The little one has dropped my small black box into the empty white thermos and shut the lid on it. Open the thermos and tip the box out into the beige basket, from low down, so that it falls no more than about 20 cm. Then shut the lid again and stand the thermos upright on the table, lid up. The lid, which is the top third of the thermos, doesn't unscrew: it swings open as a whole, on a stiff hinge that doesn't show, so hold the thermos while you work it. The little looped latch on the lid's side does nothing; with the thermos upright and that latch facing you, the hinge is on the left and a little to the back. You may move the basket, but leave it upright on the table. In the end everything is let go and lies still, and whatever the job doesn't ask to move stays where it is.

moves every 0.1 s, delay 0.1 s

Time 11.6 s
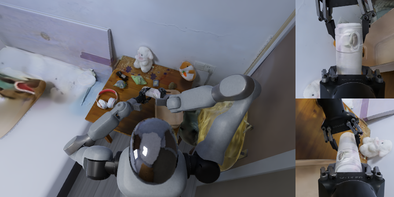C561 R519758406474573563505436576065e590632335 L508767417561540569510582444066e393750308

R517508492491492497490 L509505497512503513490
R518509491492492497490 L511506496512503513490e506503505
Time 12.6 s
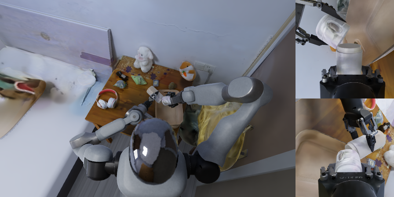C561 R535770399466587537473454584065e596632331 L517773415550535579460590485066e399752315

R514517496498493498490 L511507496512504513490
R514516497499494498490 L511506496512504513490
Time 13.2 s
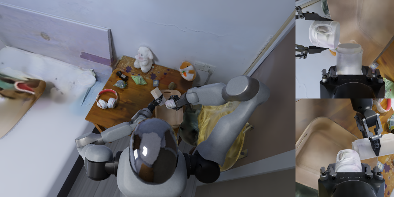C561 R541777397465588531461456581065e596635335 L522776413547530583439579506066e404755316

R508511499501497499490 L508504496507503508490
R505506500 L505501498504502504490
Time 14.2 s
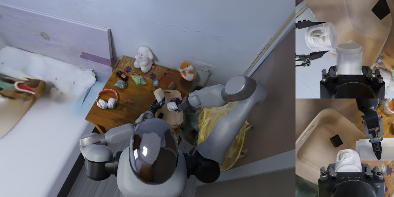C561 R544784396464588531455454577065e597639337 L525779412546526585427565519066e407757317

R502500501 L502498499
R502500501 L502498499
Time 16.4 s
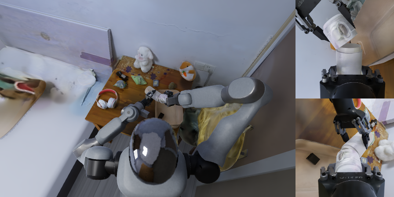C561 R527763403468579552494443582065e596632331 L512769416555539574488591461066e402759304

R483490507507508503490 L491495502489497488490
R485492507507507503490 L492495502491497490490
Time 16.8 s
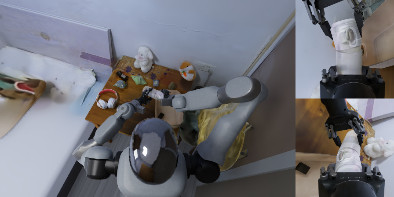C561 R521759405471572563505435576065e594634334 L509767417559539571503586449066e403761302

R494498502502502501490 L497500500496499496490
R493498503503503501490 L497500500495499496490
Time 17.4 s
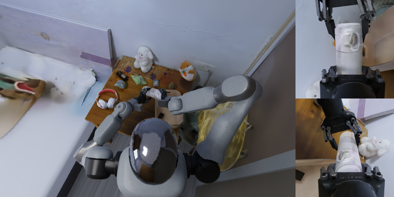C561 R518757407474568569510431572065e592636338 L507766417560539569512582444066e405762300

R494498502503502501490 L498500499496500496490
R497499501 L499500499497500497490
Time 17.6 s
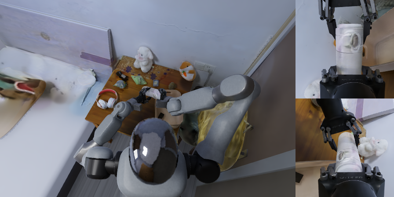C561 R517757407474566570511430570065e591637339 L506766418561540569514580442066e405762300

hold
hold
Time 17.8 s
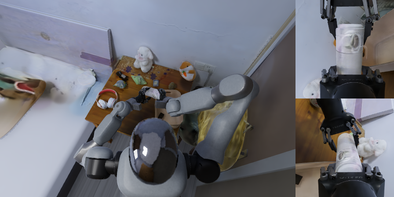C561 R517757407474566571511429570065e591637339 L506766418561540568514580441066e405762300

hold
hold
hold
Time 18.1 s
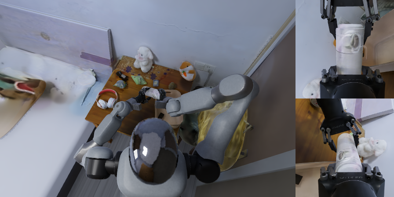C561 R516757407474566571511429570065e591637339 L506766417561540568514579441066e405762299

hold
hold
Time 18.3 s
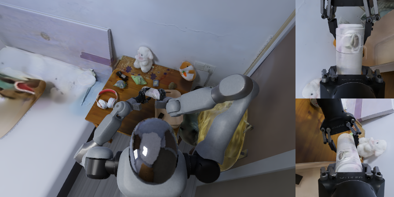C561 R516757407474566571511429570065e591637339 L506766417561540568514579441066e405762299

R501499502500501501538
R501499502500501501538
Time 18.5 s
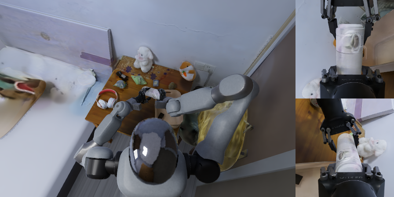C561 R517757407475566571512429570069e591637339 L507766417562540568515579440066e405762299

R500500501500500500532
R499502498499500500513 L498502501
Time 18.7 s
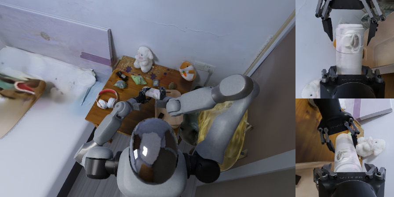C561 R517757408475565571512429569099e591637339 L507766417562539568515579440066e405762299

R499501498 L498501501
hold
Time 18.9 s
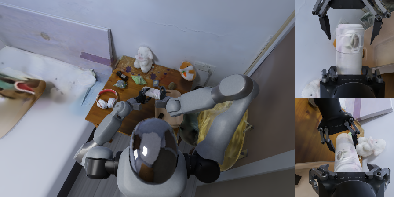C561 R517757408475566571513429570101e591637339 L507766417562539568515579440066e405762299

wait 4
R503493491
R506485483
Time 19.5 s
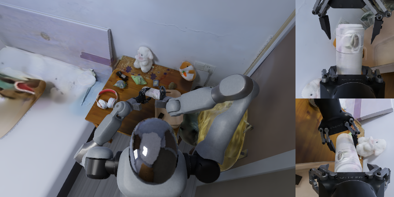C561 R517756406475566571512430570101e592636338 L507766417562540568515579440066e405762299

R508479477
R509477475
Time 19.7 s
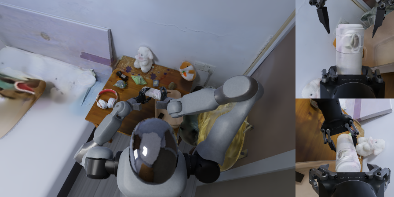C561 R519752402475566571513430570101e594633334 L507766417562540568515579440066e405762299

R507484482e501480478
R505488488e495482482 L495499499499498497490
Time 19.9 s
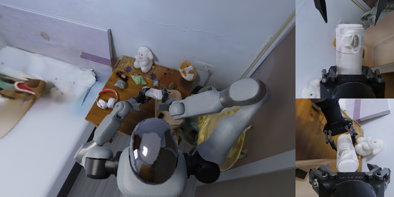C561 R520748398474566571513430570101e595629329 L507766417562540568515579440066e405762299

R506489489 L489498498497496493490
R505488490 L484499495494494488490
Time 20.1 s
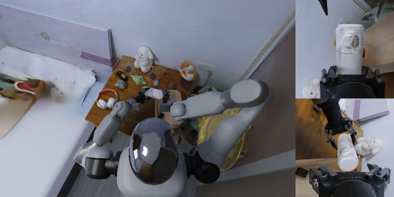C561 R521746396475566571512430570101e595626326 L505766417562538569520577439066e405763296

R505488492 L480500494493492485490
R504488494e499488483 L478503494493491485490
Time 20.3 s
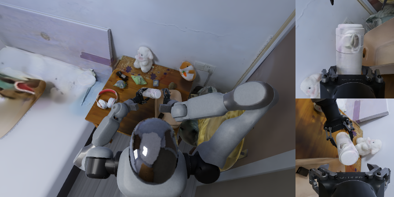C561 R521743394474566571512430570101e596624322 L500765416562535570532571437066e406764291

R503488494e497487483 L479505493493492485490
R503490495 L480506494493492485490
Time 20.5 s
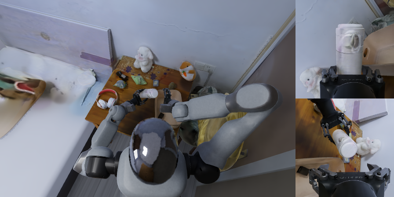C561 R522741393475566571512430570101e596622319 L496766414561532572543564436066e407766284

R503491496 L480509494493492485490
R503492497 L481511494493492485490
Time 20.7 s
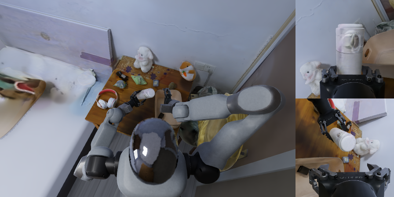C561 R522739392474566571512430570101e596621316 L492767413561528574553555436066e409767277

R503492497 L480515495492491485490
R502493497e496492489 L482517495492491484490
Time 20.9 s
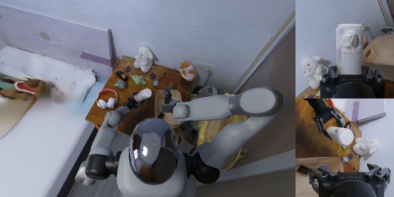C561 R523737391475566571512430570101e597620314 L488770412559526577563545437066e412768271

R501494498e494492490 L483519495492492485490
R502495498 L483522495492492485490
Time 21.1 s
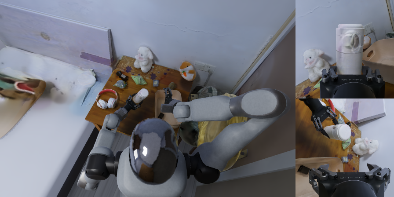C561 R523736391475566571512430570101e596619312 L485774411557523579571534438066e416769266

R502496498 L484522496493492485490
R502497498 L486526495492492485490
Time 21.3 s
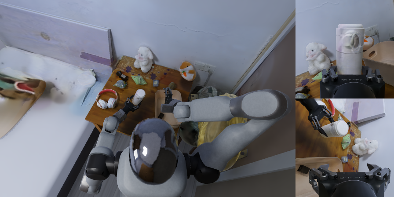C561 R523735390475566571512429570101e596618311 L482777410555521581578523441066e420769261

R502498499 L487527496492492485490
R502498499 L489530496493492486490e504498487
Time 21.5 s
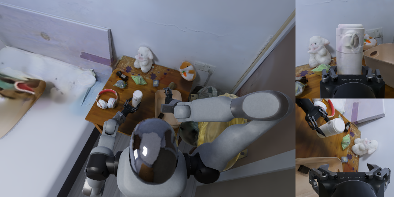C561 R523735390474566571512429570101e596618310 L479782410553519583583511445066e423769258

R502499499 L490532497494493488490e496496491
Re495496497 L496524496495497493490
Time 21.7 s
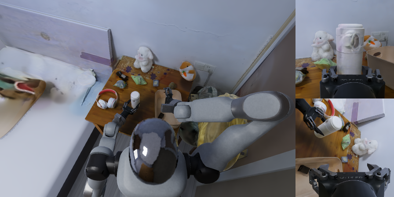C561 R523734390474566571512429570101e596617310 L476788410549517585586501450066e424769256

Re495496497 L499520496498499497490
L500517498
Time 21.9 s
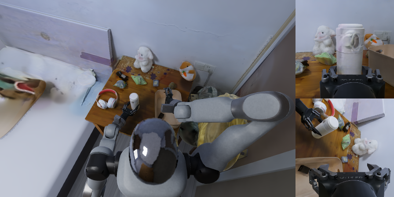C561 R523734390475566571512429570101e595617309 L475791410549517586587499451066e424769256

L500520497e487497503
L502517497e484496504
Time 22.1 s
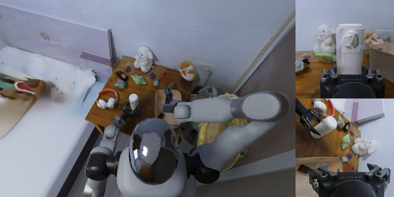C561 R523734390475566571512429570101e595617309 L475795409549517586587498451066e422768256

L502513498
L502509498
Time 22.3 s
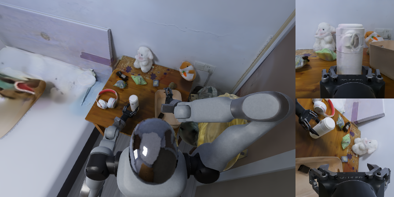C561 R523734390475566571512430570101e595617309 L475798409549518585587498451066e420768256

L501507499
L502506499
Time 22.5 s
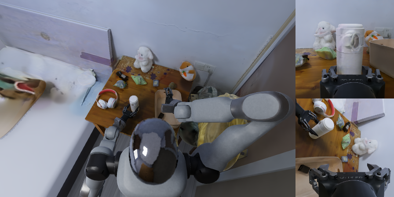C561 R523734390475566571512430570101e595617309 L474799409549518586587498451066e420768257

L503506499e491498504
L503506499e490497504
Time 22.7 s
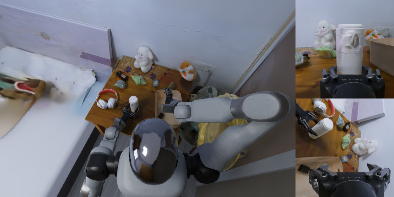C561 R523734390475566571512430570101e595617309 L475800409549518586587498451066e419768257

L501506499
L502503499
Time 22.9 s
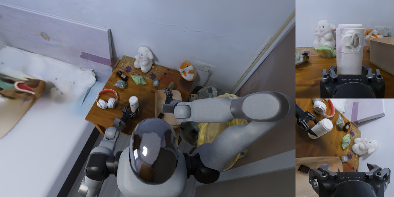C561 R523734390475566571512430570101e595616309 L474801409549517586587498451066e418767258

L503502499
L503502498
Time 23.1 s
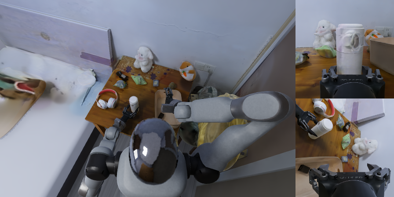C561 R523734390475566571512430570101e595616309 L475801409549517585587498451066e418767258

L502502498
L502502498
L501502498
L501502499
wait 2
L500501499499500500537
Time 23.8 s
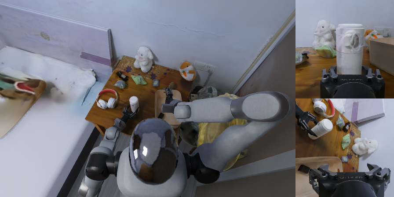C561 R523734390475566571512430570101e595616309 L475801409549517585587498451066e418767258

L500501499499500500537
L500500500500500500532
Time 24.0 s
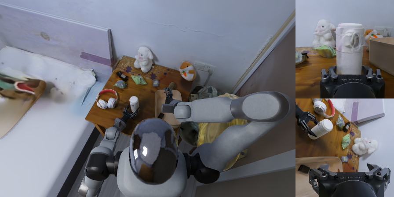C561 R523734390475566571512430570101e595616309 L475802409549518585587497450088e418767258

L500499501500500500514
hold
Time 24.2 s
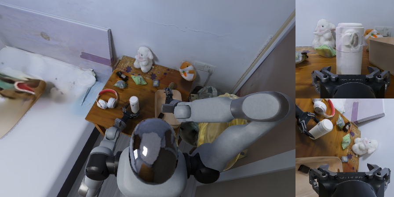C561 R523734390475566571512430570101e595616309 L475802409549518585587498450101e418767258

hold
hold
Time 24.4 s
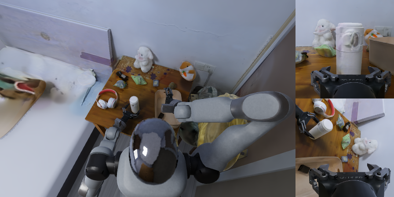C561 R523734390475566571512430570101e595616309 L475802409549518585587497450101e418767257

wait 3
L492496487
L486493477
L485494475
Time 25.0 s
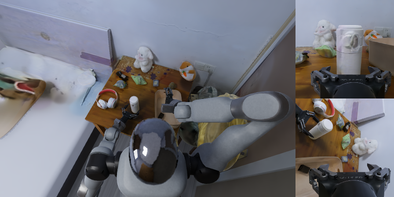C561 R523734390475566571512430570101e595616309 L472801404549518585587497451101e416765254

L492494486
L488487480
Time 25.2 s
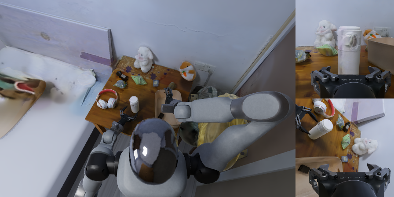C561 R523734390475566571512430570101e595616309 L470800401549518585587497451101e414763249

L482478470
L488485479
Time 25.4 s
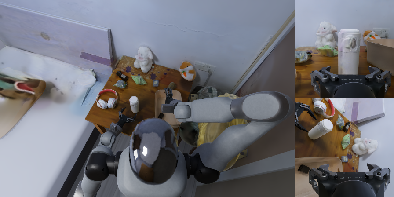C561 R523734390475566571512430570101e595616309 L466796395549519585587497451101e412760245

L498492494
L501498500
